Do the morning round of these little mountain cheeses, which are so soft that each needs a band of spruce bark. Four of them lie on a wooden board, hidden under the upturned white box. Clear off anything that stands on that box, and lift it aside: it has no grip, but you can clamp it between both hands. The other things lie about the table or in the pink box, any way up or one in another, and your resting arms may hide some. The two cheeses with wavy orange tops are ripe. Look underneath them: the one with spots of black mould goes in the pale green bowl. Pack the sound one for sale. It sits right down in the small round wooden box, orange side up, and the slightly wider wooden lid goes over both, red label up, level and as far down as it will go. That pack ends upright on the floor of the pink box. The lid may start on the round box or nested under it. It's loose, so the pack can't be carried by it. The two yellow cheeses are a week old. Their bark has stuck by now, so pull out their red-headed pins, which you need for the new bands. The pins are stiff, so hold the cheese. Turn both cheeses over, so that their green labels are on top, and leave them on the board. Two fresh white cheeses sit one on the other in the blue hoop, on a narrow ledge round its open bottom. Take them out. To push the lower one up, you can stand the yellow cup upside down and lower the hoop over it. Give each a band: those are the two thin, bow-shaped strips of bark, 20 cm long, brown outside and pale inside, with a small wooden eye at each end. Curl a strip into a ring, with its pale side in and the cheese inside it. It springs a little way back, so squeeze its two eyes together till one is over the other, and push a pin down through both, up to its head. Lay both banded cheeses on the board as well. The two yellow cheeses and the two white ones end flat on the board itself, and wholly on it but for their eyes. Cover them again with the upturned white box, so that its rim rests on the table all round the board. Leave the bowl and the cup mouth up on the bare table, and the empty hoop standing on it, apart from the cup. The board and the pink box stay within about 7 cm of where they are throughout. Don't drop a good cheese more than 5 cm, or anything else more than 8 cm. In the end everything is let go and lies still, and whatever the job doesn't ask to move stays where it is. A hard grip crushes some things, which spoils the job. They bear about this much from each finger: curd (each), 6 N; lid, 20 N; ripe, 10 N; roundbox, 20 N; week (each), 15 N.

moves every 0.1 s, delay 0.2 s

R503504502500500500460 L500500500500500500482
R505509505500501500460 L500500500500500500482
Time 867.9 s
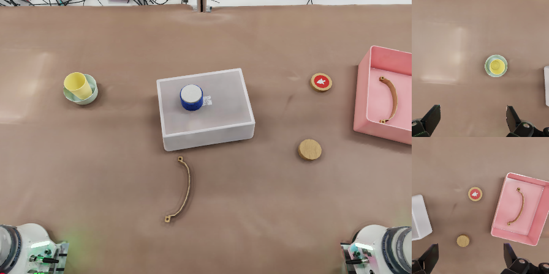C568 R617595379496600495600504499084e625551268 L359596376499600502600500503084e362547259

R513521512500502500460 L500500500500500500483
R520532518501503500463
R531548525501504499479
R538560530501504499488
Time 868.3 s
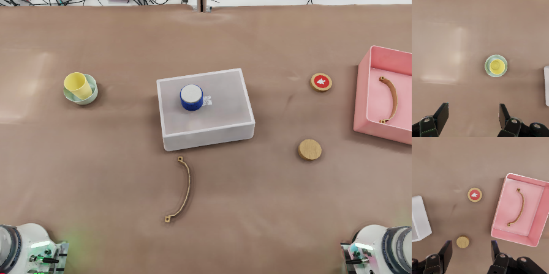C568 R618598381496600495600504498048e625551269 L359596376499600502600500503066e362547259

R544568529500504499500
R547573526500504498500
R549574519501505498500
R549573512501505498500
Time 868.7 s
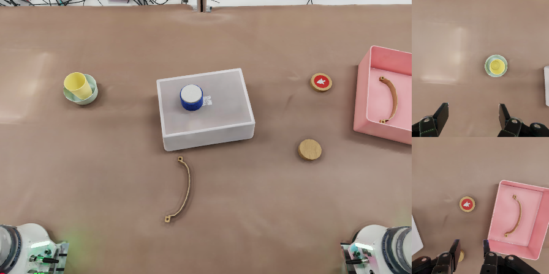C568 R630618391496600496600504493031e627553274 L359596376499600502600500503067e362547259

R550572503501505498500
R550571497501505498500
R549571490501505498500
R548571485501504498500
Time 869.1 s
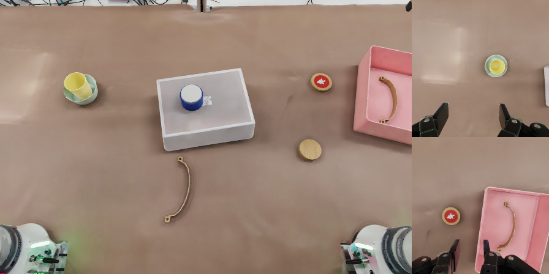C568 R643638395497600496599503487031e629556279 L359596376499600502600500503067e362547259

R545571477501504498500
R543571472502504498500
R539569463502505498500
R535567457502505499500
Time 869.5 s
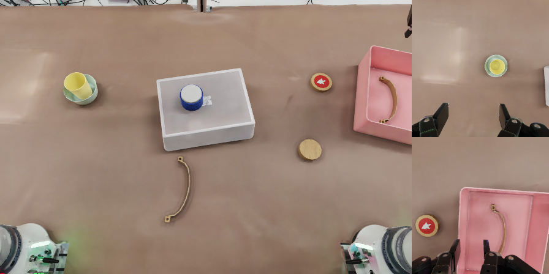C568 R657661392498600497598502482031e632557282 L359596376499600502600500503067e362547259

R530564452501505499500
R526561451501505499500
R520555457501504499500
R516551463502503500500
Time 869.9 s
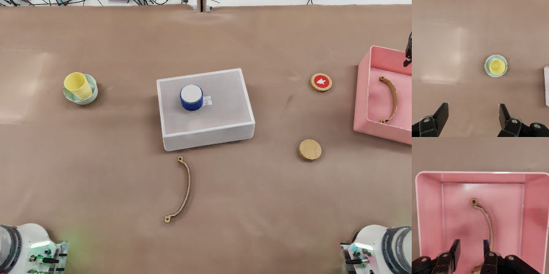C568 R668683380499600498597500476031e635558282 L359596376499600502600500503067e362547259

R510543475
R506537485502502500500
R502527493
R500519498
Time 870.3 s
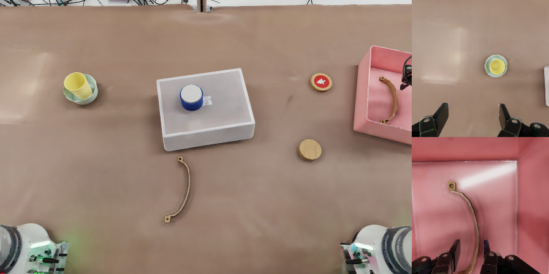C568 R673698369501600499596499473031e637559284 L359596376499600502600500503067e362547259

R500510500
R499503501
hold
R499498501
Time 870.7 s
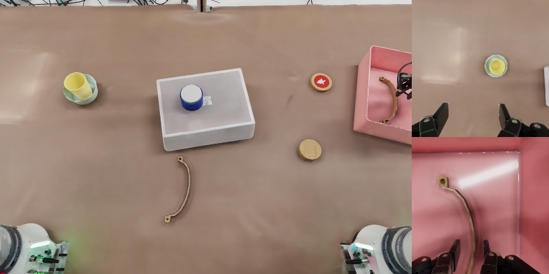C568 R673705368502600499596498473031e638561287 L359596376499600502600500503067e362547259

R499498501
R499498501
R499498501
R499498500
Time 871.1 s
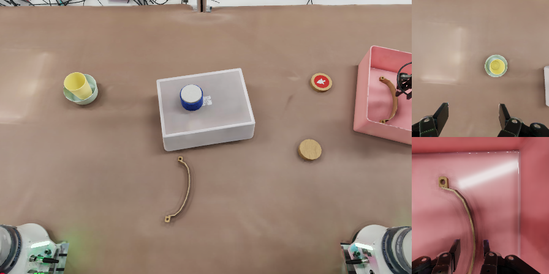C568 R673705368501600499596499472031e638561287 L359596376499600502600500503067e362547259

R500498499
R500498499
R500498499
R500498499
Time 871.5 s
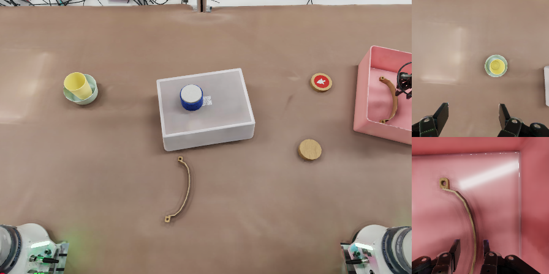C568 R673705369501600500596499472031e638561287 L359596376499600502600500503067e362547259

R500498499
R500503497
R500508496
R500514495
R499519495
R499520497
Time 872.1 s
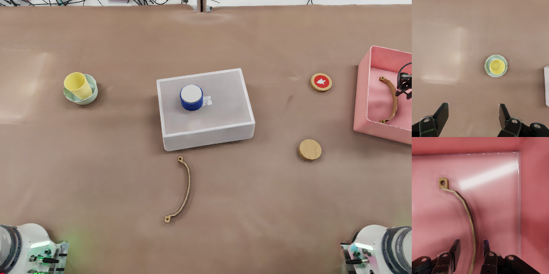C568 R674705368500600501596500472031e638562288 L359596376499600502600500503067e362547259

R499520498
R498518500
R498516501
R498515501
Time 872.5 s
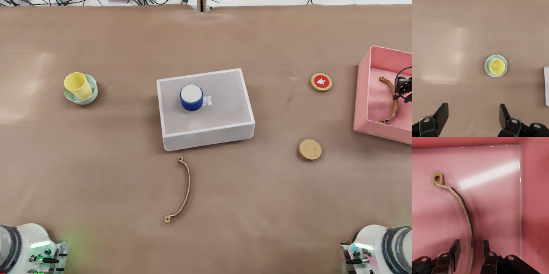C568 R674710367501600500596500472031e639563289 L359596376499600502600500503067e362547259

R498512502
R499512502
R499512502
R499511502
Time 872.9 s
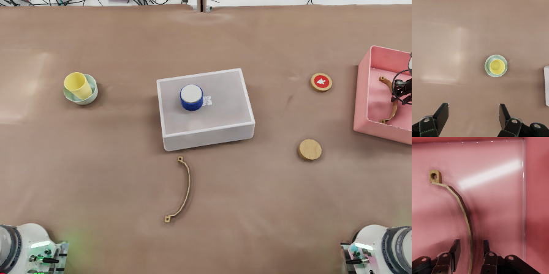C568 R674712367501600500596499472031e639564291 L359596376499600502600500503067e362547259

R498509503
R498507503
R498505503
R499505503
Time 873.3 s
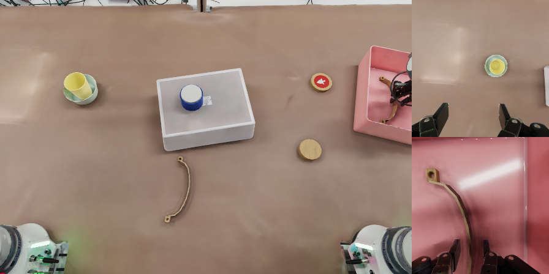C568 R674714366501600500596499472031e639565292 L359596376499600502600500503067e362547259

R499505503
R499505503
R499505503
R498505503
R499504503
R499503503
R500502503
R500502503
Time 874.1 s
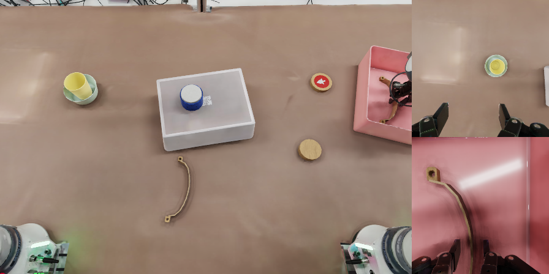C568 R673715366500600500596500472031e639565292 L359596376499600502600500503067e362547259

R501501503
R501501503
R500501503
R500501503
R500501503
R500501503
R500501503
R500501503499499500468
R501501503499499500468
R501501502499500500468
R501501501499500500484
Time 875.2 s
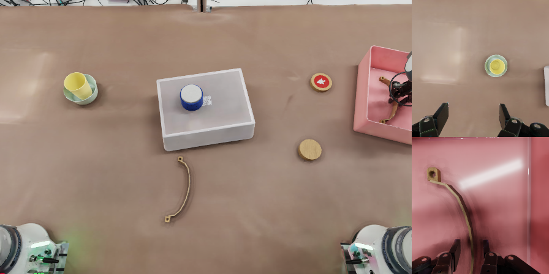C568 R673715367500600501596500472024e639565292 L359596376499600502600500503067e362547259

hold
hold
hold
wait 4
R500496498
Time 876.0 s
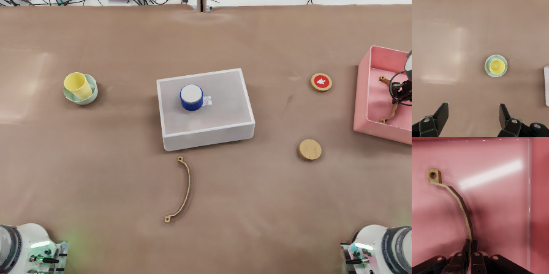C568 R673715368500600501596500472003e640566293 L359596376499600502600500503067e362547259

R500490498
R500474498
R500459498
R500442497
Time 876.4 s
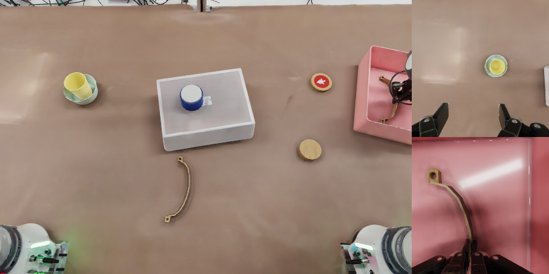C568 R673715368500600500596500472003e639565292 L359596376499600502600500503067e362547259

R501430495
R491429497501494499497
R482434501501489498497
R460443511501478498497
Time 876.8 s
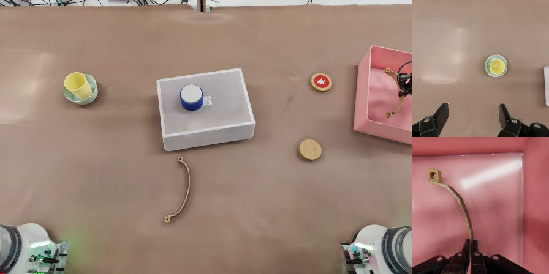C568 R673701370498600500596501473003e638561286 L359596376499600502600500503067e362547259

R442451520500469498497
R428457525500461498497
R423460527500458498497
R423464522500457497497
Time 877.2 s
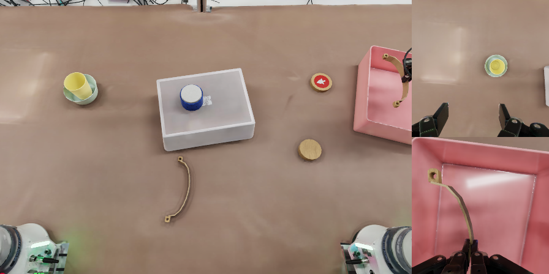C568 R659686376498600500600502498003e634556280 L359596376499600502600500503067e362547259

R424466517501458497497
R423471509501460497497
R422475502501461497497
R420481494501462497497
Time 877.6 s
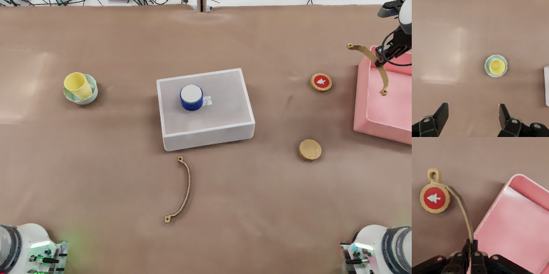C568 R637679384497600500593503536003e629556279 L359596376499600502600500503067e362547259

R420485489501463497497
R420488483501464497497
R421490479501465496497
R422490475502465496497
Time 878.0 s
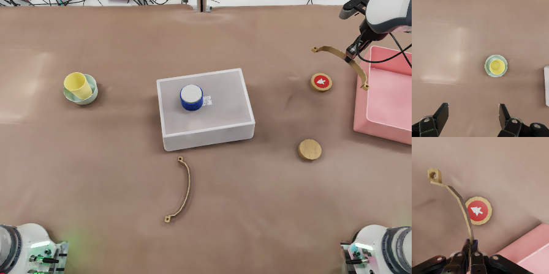C568 R610676385497600499573503568003e624555279 L359596376499600502600500503067e362547259

R423490473502466497497
R424490470502466497497
R426491468502467497497
R452492476502477496497
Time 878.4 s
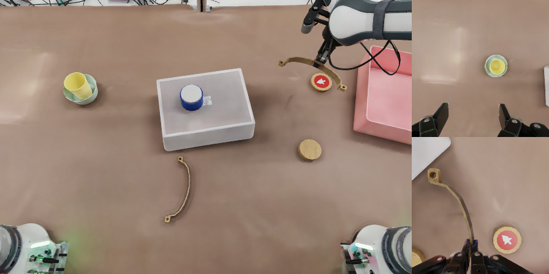C568 R583675379497600498545503589003e618555278 L359596376499600502600500503067e362547259

R477492485502486496497
R499493495502493497497
R510493500502497497497
R511493501502498497497
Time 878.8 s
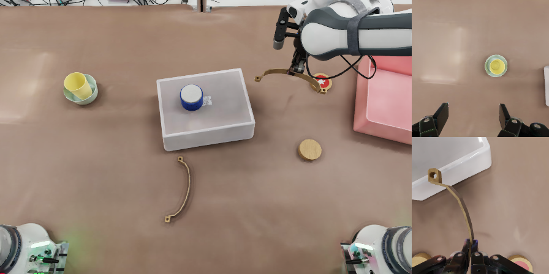C568 R565675372497600498524503597003e615555277 L359596376499600502600500503067e362547259

R509493500502499497497
R508493499502499497497
R508493499502499497497
R508493499502499497497
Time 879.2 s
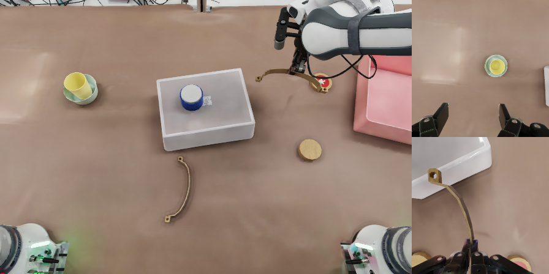C568 R566675372497600498523502597003e615555277 L359596376499600502600500503067e362547259

R508493499502499497497
R508493499502499497497
R507493498502499497497
R505494497
R503496496
R502498496
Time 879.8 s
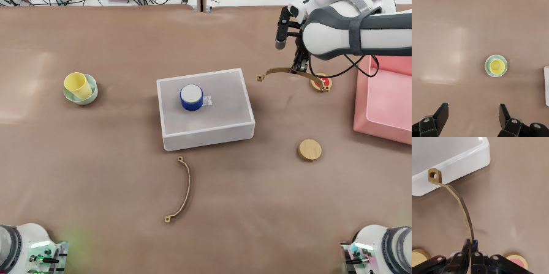C568 R567674373499600499522501598003e615555276 L359596376499600502600500503067e362547259

R501500496
R501501496
R501501496
R501501496
R501501496
R501501495
R500500496
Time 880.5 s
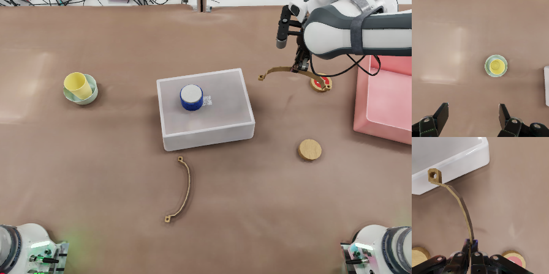C568 R568673373500600500521500598003e615555276 L359596376499600502600500503067e362547259

R500500497
hold
hold
hold
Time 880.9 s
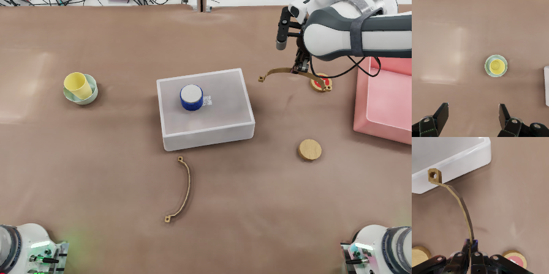C568 R568673372500600500521500598003e615554275 L359596376499600502600500503067e362547259

hold
R475500489500491500497
R450500478500482501497
R429500466500473501497
R418500458500468501497
R421500452500466501497
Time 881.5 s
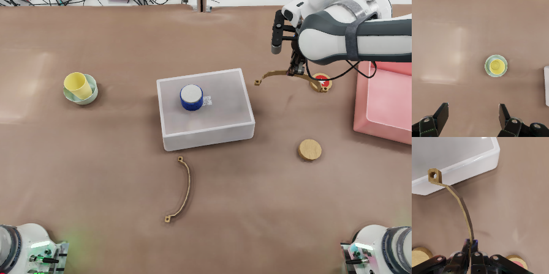C568 R561673369500600500513500599003e613554274 L359596376499600502600500503067e362547259

R427501450500465501497
R436502445499464501497
R442502441499463501497
R450502434499463501497
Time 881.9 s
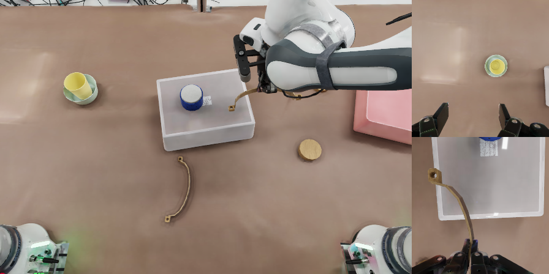C568 R534673351500600500476500597003e608554271 L359596376499600502600500503067e362547259

R456501429500463501497
R462506425501462501497
R465510424501461502497
R471520427501460502497
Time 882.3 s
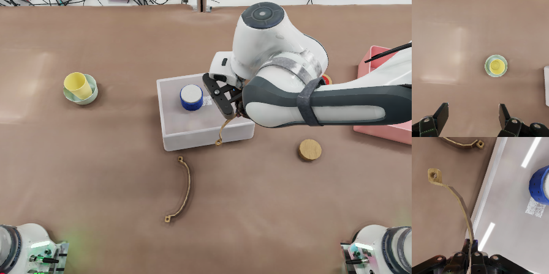C568 R519674330501600499442502582003e605554267 L359596376499600502600500503067e362547259

R474529431500459502497
R479540438500458502497
R481549444499457502497
R481557451498458502497
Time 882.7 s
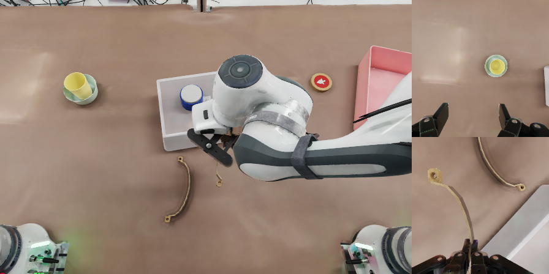C568 R512681307502600501415501552003e602553263 L359596376499600502600500503067e362547259

R481562455497460502497
R480560461496465503497
R480556466495470503497
R482546475495477503497
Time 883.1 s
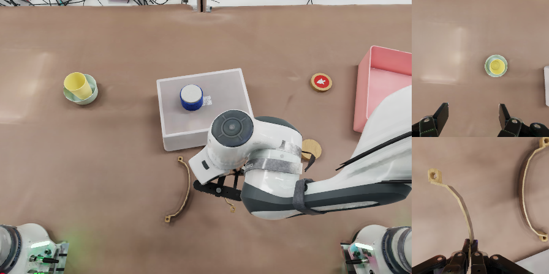C568 R510694295503600504402502519003e599555266 L359596376499600502600500503067e362547259

R484538483495483502497
R485531491496489502497
R485527496497493502497
R483522499497496503497
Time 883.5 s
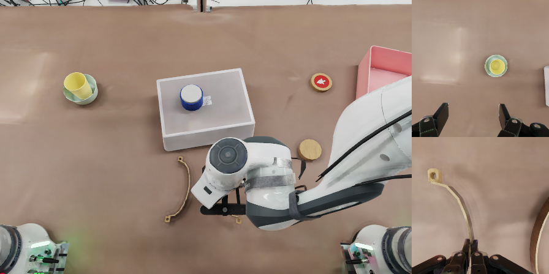C568 R509708286502600502400502496003e593560273 L359596376499600502600500503067e362547259

R483519500497498503497
R482514500497499503497
R483510500498500503497
R483507499498500503497
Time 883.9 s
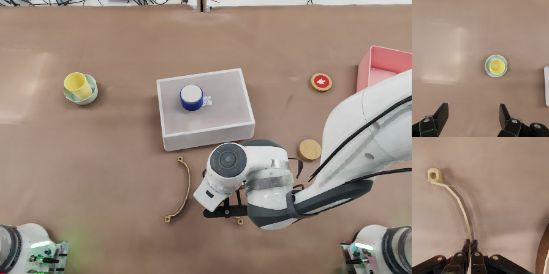C568 R510713286502600501400502491003e590563276 L359596376499600502600500503067e362547259

R483505499498501503497
R483505499498501502497
R484505499498501502497
R484505500498501502497
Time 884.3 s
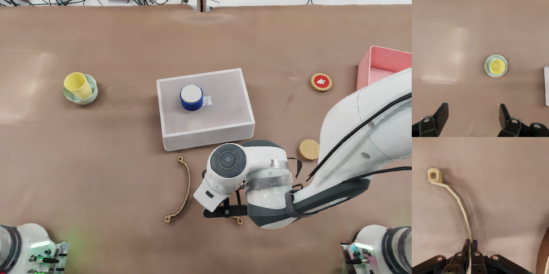C568 R509714286502600501400502491003e589564277 L359596376499600502600500503067e362547259

R485505500498501502497
R485505500498501502497
R485505500498501502497
R485505499498501502497
R485505499498501502497
R486505499498501502497
R488505499
R489505499
R490504499
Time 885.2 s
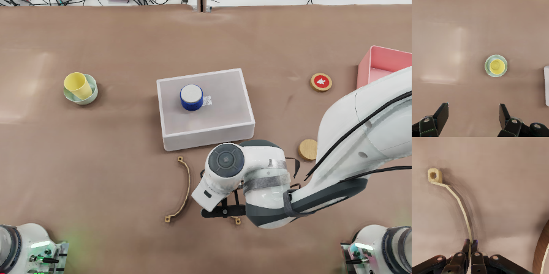C568 R508714286501600501400501491003e589564277 L359596376499600502600500503067e362547259

R490504499
R490504499
R490504499
R490504499
R491503499
R493503500
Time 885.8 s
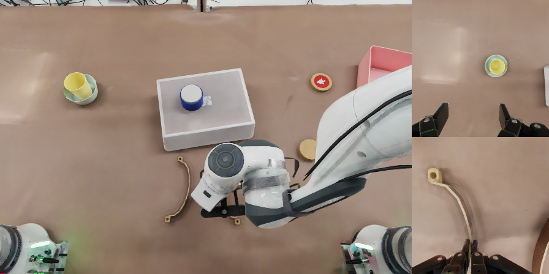C568 R507714286501600501400501491003e588565278 L359596376499600502600500503067e362547259

R496502500
hold
hold
hold
